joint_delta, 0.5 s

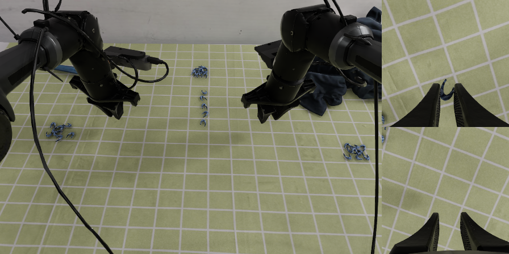R joints 19 128 -111 0 65 0, 475 -140 63, 18 7 -98, 31 -95 -1, 24. L joints -9 130 -112 -6 65 12, 495 181 56, 18 -8 -98, -38 -92 0, 12. Camera 11 18 525, 68 0 -73, 0 -100 -1

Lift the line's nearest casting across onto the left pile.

R582592366474498562501 L598509495489513554488
